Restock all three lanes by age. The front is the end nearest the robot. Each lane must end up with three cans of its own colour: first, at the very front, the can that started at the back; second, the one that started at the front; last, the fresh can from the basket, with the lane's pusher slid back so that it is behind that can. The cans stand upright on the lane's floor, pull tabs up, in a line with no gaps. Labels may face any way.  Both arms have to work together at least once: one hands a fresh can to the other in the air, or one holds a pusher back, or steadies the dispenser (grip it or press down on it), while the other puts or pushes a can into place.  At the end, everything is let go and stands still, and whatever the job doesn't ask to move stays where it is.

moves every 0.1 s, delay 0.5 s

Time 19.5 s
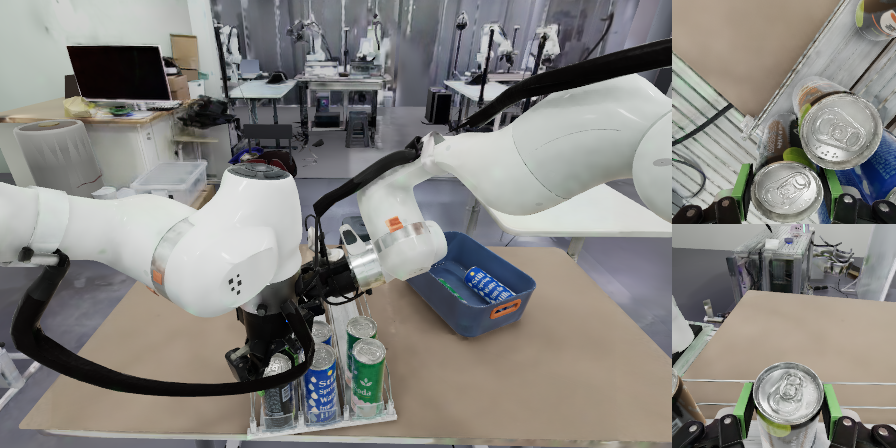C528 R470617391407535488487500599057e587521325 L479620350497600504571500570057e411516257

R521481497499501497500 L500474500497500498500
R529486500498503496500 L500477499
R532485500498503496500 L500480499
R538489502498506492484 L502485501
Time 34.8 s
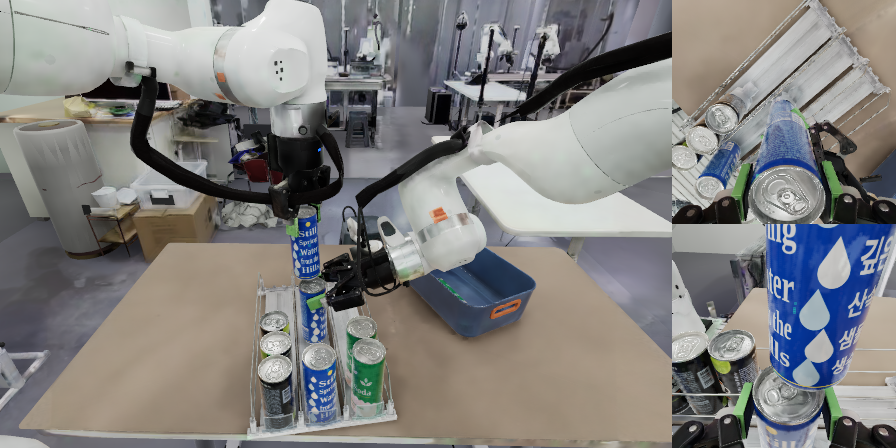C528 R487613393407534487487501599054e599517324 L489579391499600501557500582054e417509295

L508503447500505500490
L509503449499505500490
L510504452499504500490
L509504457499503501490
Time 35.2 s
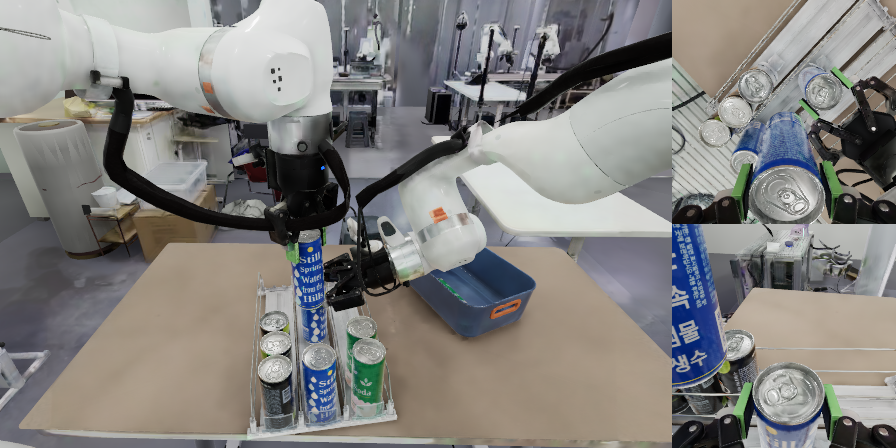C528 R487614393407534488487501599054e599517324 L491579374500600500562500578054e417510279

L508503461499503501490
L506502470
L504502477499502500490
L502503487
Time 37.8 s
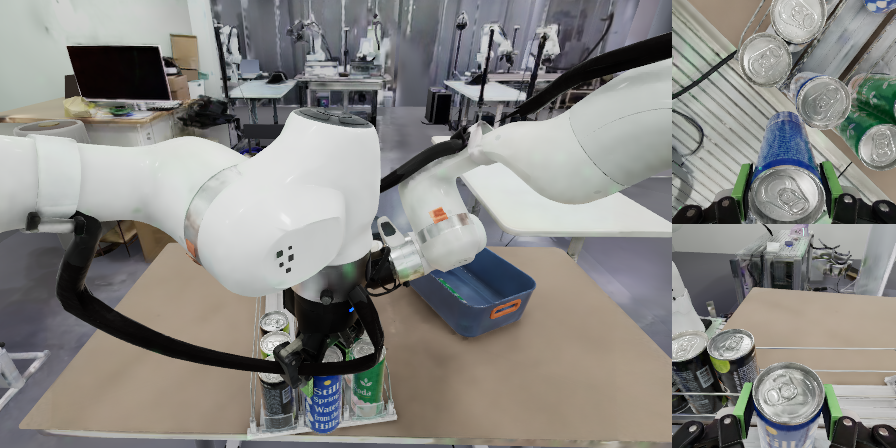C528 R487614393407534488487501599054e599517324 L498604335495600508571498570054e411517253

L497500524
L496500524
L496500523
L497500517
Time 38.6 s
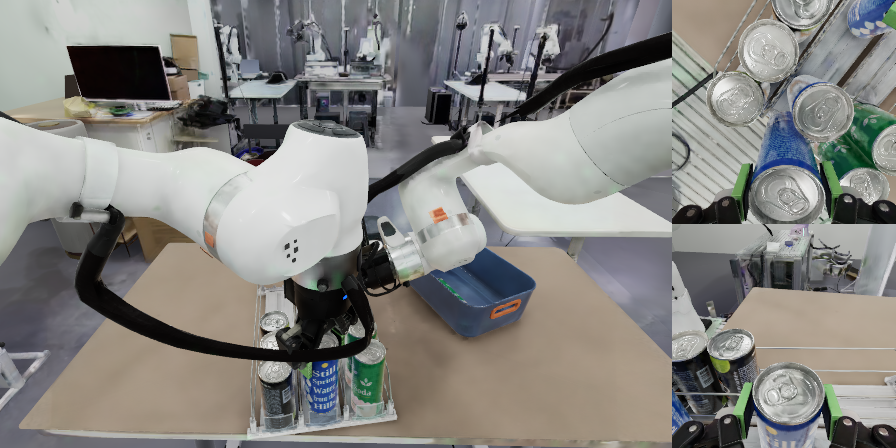C528 R487614393407534488487501599054e599517324 L497607348496600508571498570054e415515260

L499517500
L499519501498500499490
L500519500
L500515500498500499490
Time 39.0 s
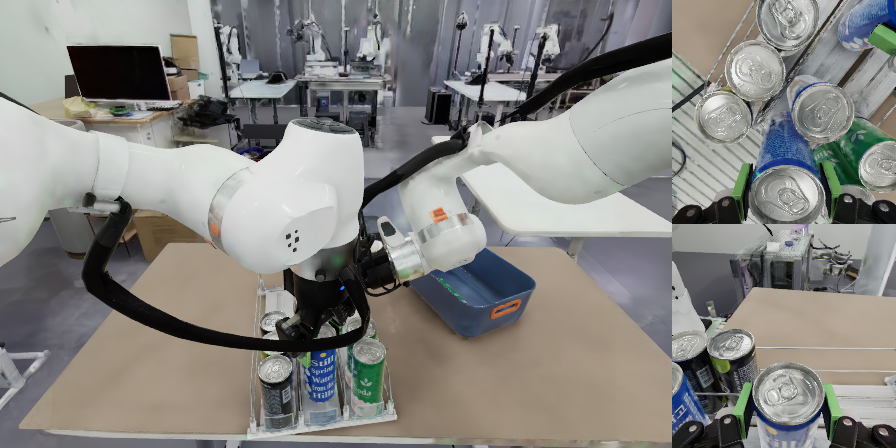C528 R487614393407534488487501599054e599517324 L496608352496600508571498570054e416513264

L500512501
L500506501
L500502500
hold
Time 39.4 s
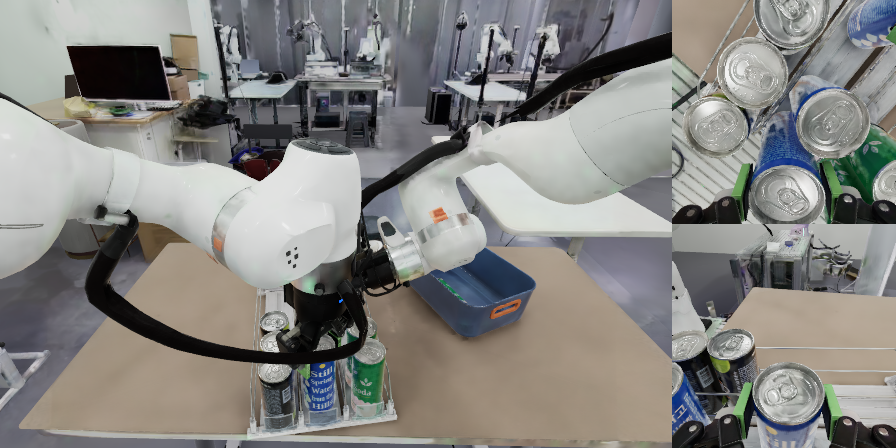C528 R487614393407534488487501599054e599517324 L496615351496600505571499570054e417512267

hold
hold
R500499495500500500528 L499500500500501500514
R501497491500500500528 L499500500500501500507
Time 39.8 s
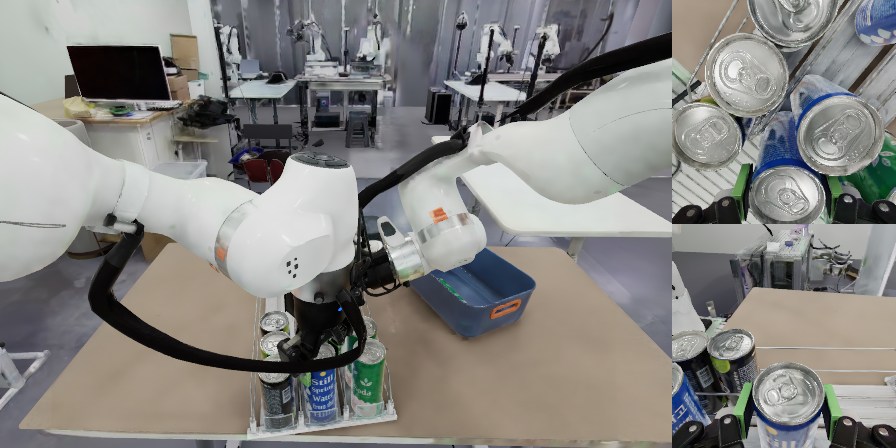C528 R487614393407534488487501599054e599517324 L496618352497600503571500571054e418512270

R502484486500500500528 L499499500500500500507
R502473484500500500521
R503464486500500500513 L500494499
R504463489500500500505 L500488500499500499500
R513471494499501499500 L501480500498500498500
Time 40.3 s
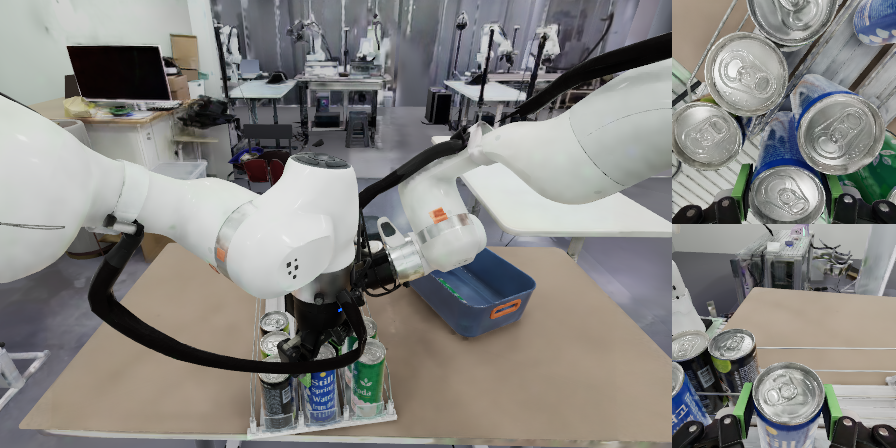C528 R488613392407534487487501599060e598516321 L496618352497600503571500570059e417512269

R521480497498501498500 L500478499497500498500
R528486499497501498500 L501480500497500499500
R531485501496502498500 L501483500
R536493504493505494484 L503487501
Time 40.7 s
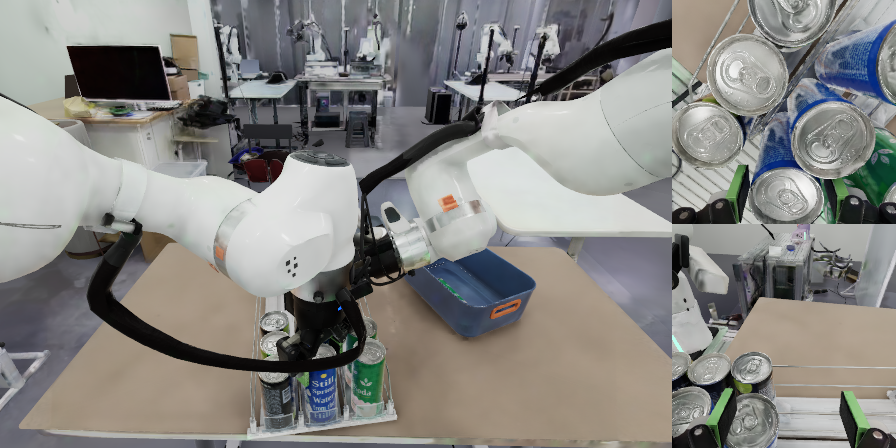C528 R488599388407534488487500599081e598512310 L496616352497600504571499570060e417512269

R538499506491507491484 L503490503
R542503512487511487487 L505491506
R545503516484514484500 L508491508
R548503519483515481500 L512492510
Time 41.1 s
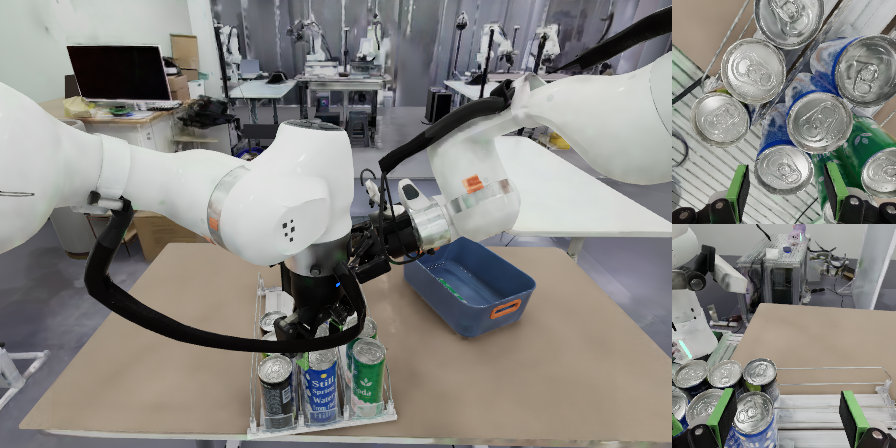C528 R499591390407536490491503600081e599509300 L496608352499600500571500571060e416512267

R547503519481516481500 L513493511
R546503520482515482500 L513493513
R544503518483514483500 L514493513
R540507514484513485500 L515494513
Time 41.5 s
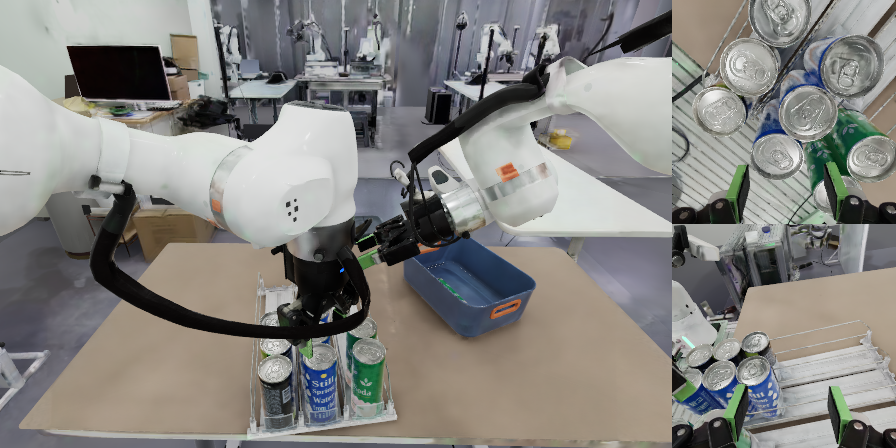C528 R517591396414550497510522597065e600508293 L498604354500600501571500570060e416512269

R540513513486512486500 L515495513
R541522512485512486500 L514495513
R541527513485512485500 L514495513
R539532513485511486500 L512496511
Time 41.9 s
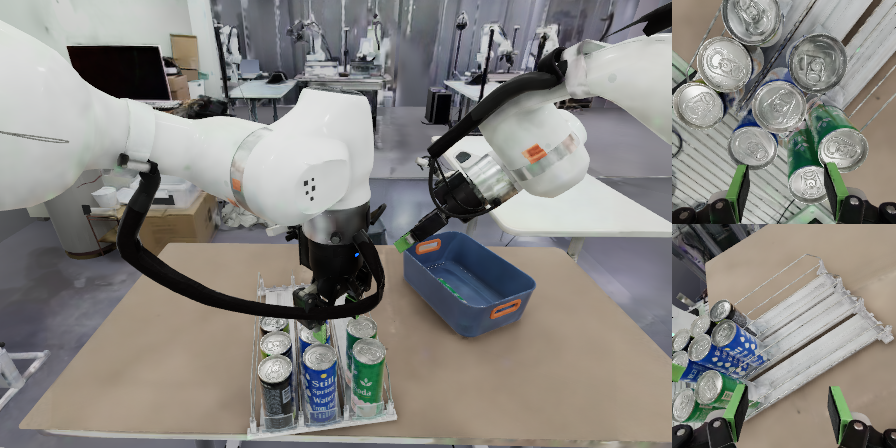C528 R535592404427569501536537585065e601508292 L503601358500600501571500570061e418510275

R538533512486512486500 L511496510
R534532510487511488500 L508497508
R530530509488510489500 L507497506
R522524507491507491500 L503499503
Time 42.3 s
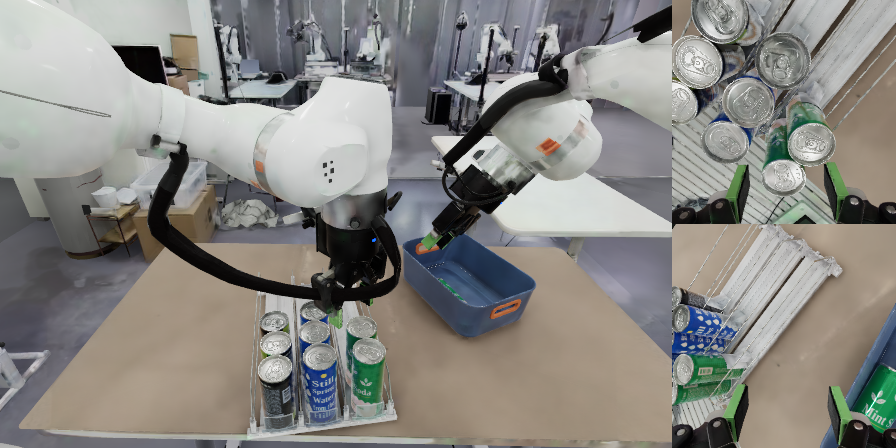C528 R555600411445584496563544564065e604509299 L510598363500600500571500570061e420509285

R517519505493505493500
R507508501496502496500
R501502498
R497499498
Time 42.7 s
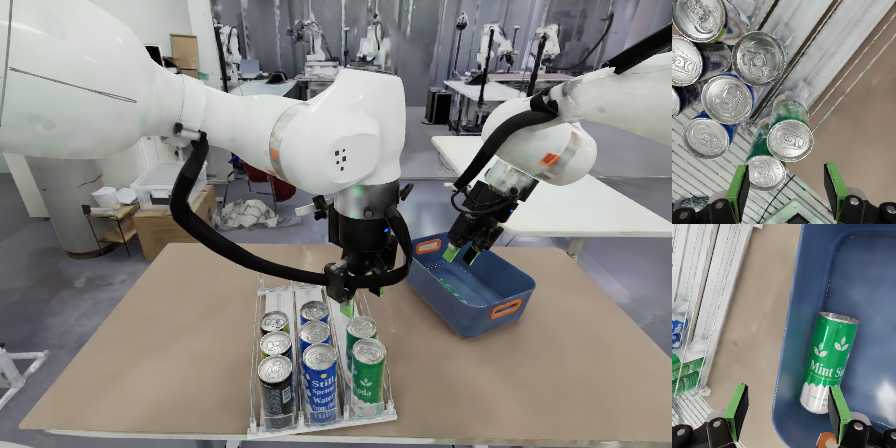C528 R570613416459590488580542543065e608511310 L513597366499600500571500570061e421509291

R498501497
R499501497
R499501497
R499501498
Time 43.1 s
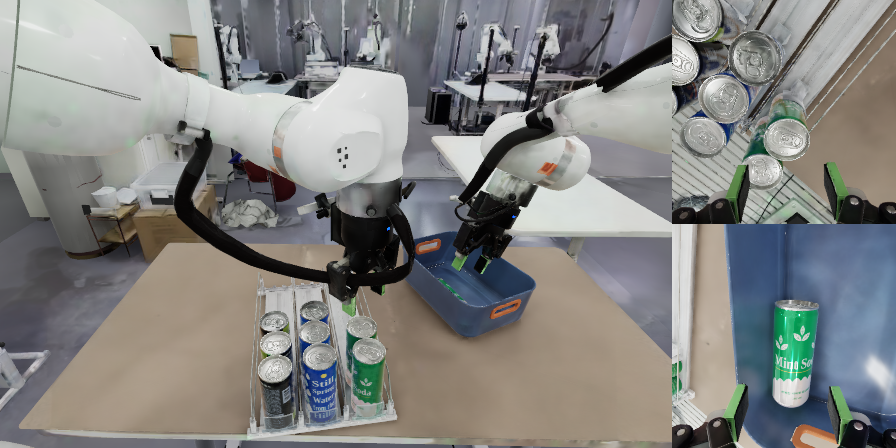C528 R575617418464592484584539537065e610513316 L513597366499600500571500570061e421509292

hold
hold
hold
hold
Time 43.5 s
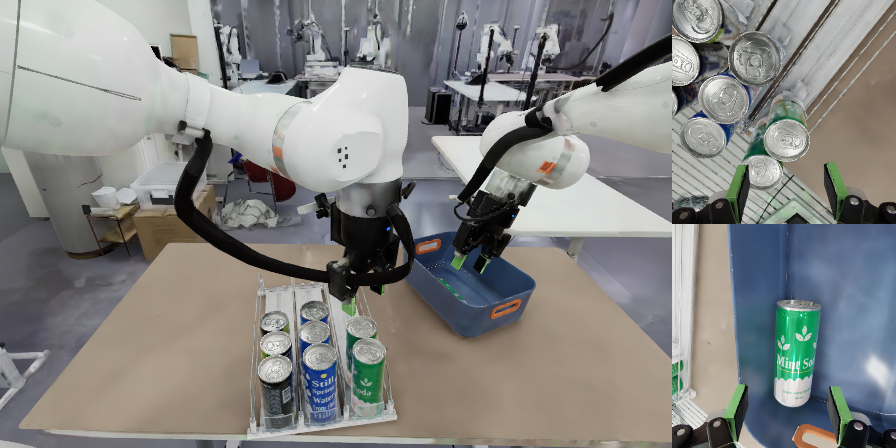C528 R574617417464592484584539537065e610513316 L513597366499600500571500570061e421509292

R499506499500501501500 L500506500
R497513498500502502500 L500512500
R495520497499502503500 L501519500
R494523497499502503500 L501521501
R494523498499502504500 L501520500
R494523497500502504500 L501519500
R495520498 L501518500
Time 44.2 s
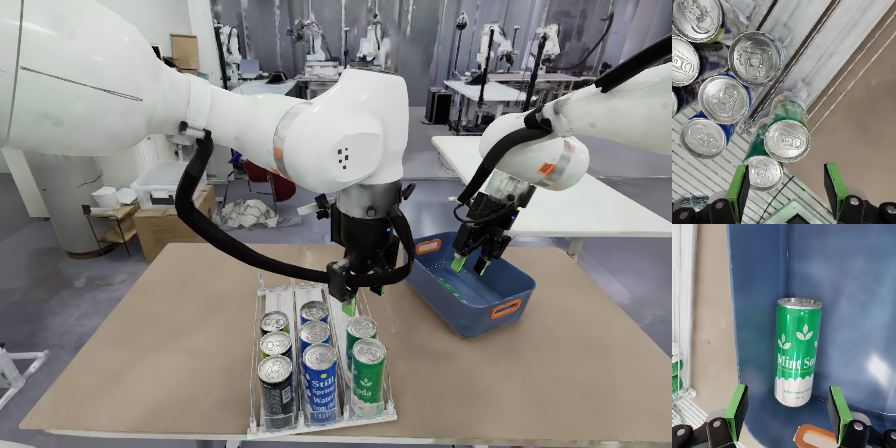C528 R574620416464592484584540536065e610513317 L513599366499600500571501570061e421509293

R496518499 L501517500
R497515501 L501516501
R498515501 L501516501
R499512502 L500515500
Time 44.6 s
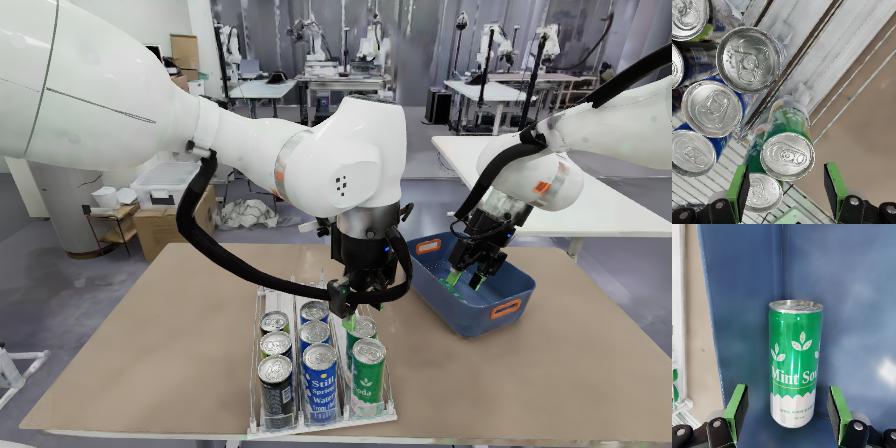C528 R572629415459590483583544533065e611515319 L513607366499600500571501570061e421509296

R499509501 L500514500
R500506502501500498500 L500511500
R502505502502500495500 L501509500
R505505503504500491500 L501505500500500499460
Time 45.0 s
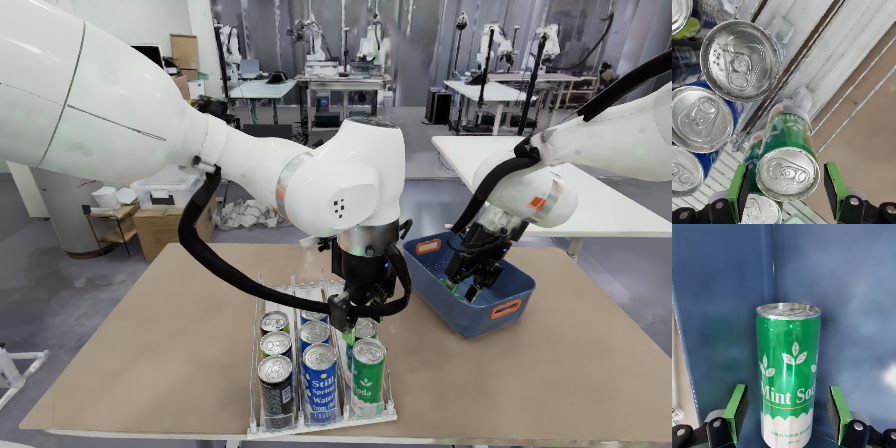C528 R571635414459590483583544533065e611516322 L514613366499600500571501570061e421510299

R508505503505500489500 L500502500500500499460
R509504502504500490500 L500501500500500499460
R508502503503500491500 L499502500500500499460
R509501504503499492500 L499502500500500500460
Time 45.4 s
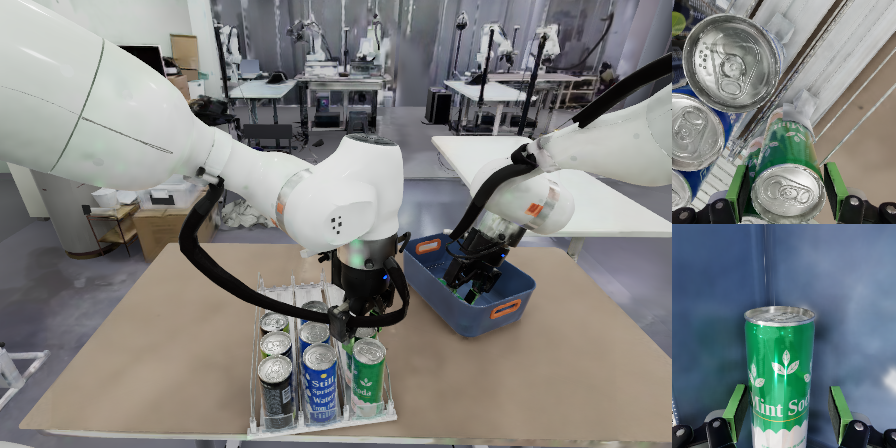C528 R571638414461591484584542533065e611516323 L514618366499600500571501570061e422510302

R509502504504498492500 L499502500500500500460
R507502503503498494500
R506502503502499495500
R503501502
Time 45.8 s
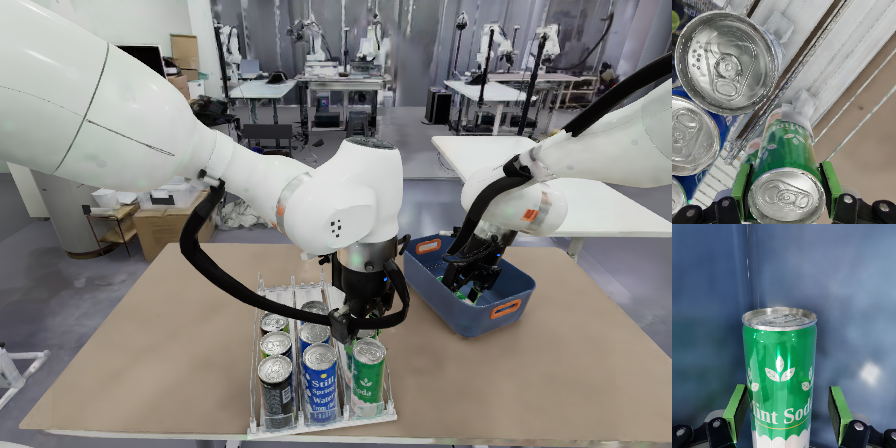C528 R574639415474596489589528535065e609515321 L514618366499600500571501570054e422510302

R502501502
hold
hold
hold
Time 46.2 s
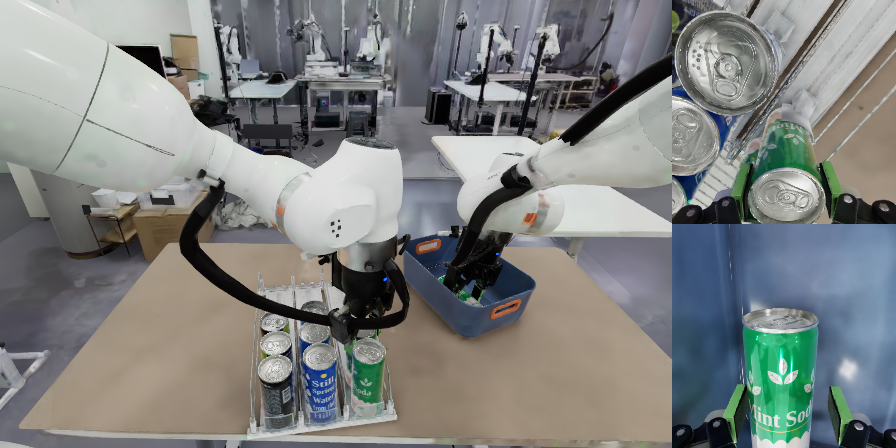C528 R576640416483598493590518539065e608515320 L514618366499600500571501570054e422510302

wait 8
R496499506495499498494
R493498513489498497494
R489496520484498495500
R490496522483498495500
R491495517486498495500 L499499500
R492495514490499496500 L499496501500499500490
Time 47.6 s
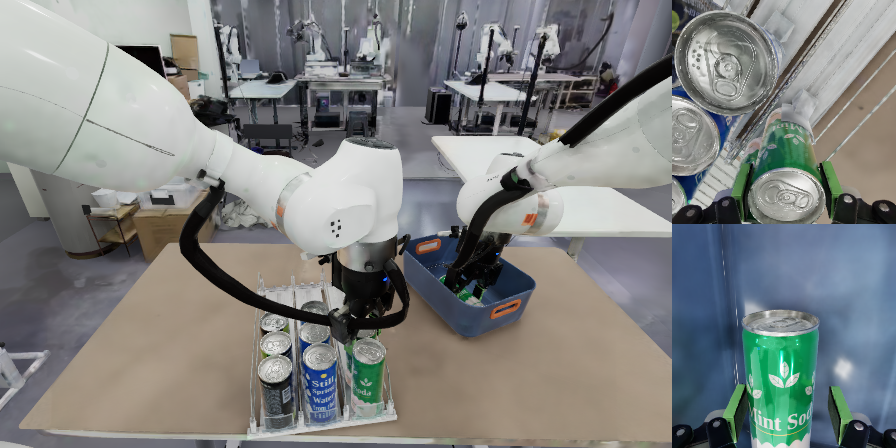C528 R577640417485598492590517539064e608516322 L514618366499600500571501570054e422510302

R496498507495500498500 L499494502500498500490
R497500502 L499491502500497500490
R499502499 L499490506501493500490
R499501499 L498491510501489500490
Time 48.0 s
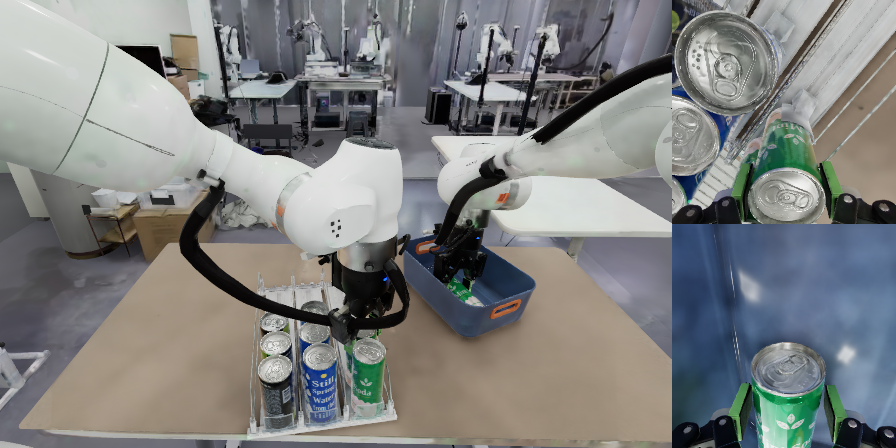C528 R572639425492595469590520538059e608526337 L514618366499600500571501570054e422510302

R499501499500500500460 L497493516501486500490
R499501499500500500460 L497494521500484500490
R499501500500500500460 L496495523500487501490
R499501500500500500460 L497496523501490501490
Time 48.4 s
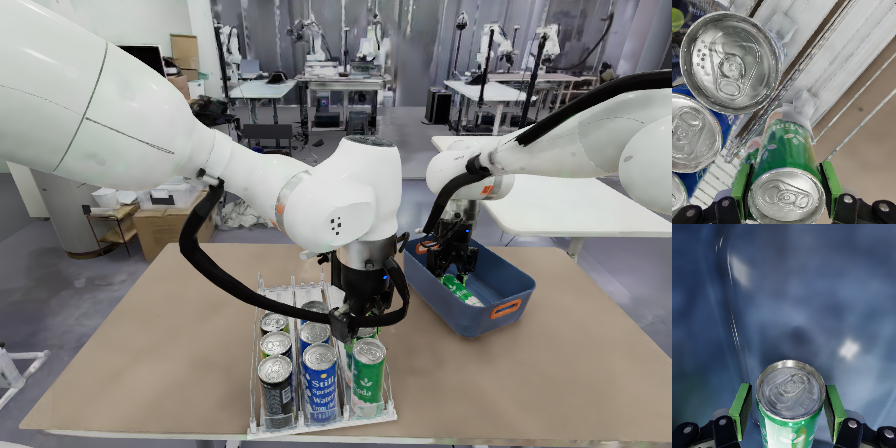C528 R571639427494594465591520537059e607531343 L514617367500600499567501574054e421510303

R499495500500500500460 L497496522501495501490
R499489500500500500460 L497496522
R499480500 L496496524
R500474498 L496496525
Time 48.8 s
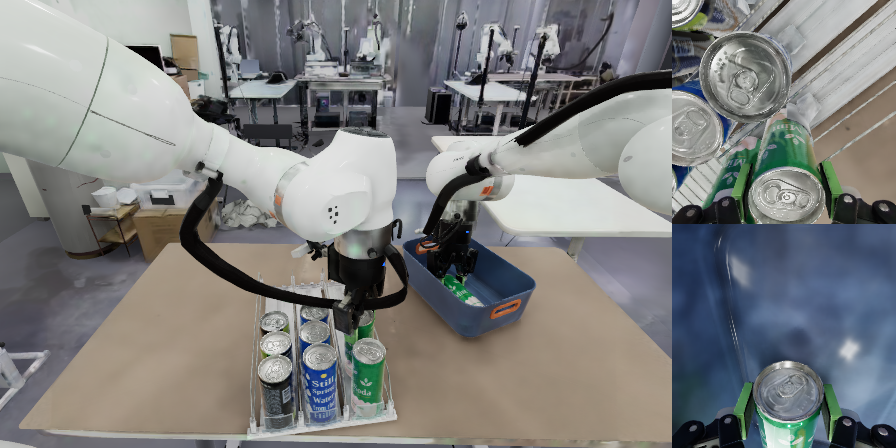C528 R571639427494594465591520537053e607531343 L513616372500600499552501586054e421510305

R499470498500500499490 L496496526
R498468498501499497490 L496496526
R496461497503497494490 L496496528
R496456496504496492490 L496496528
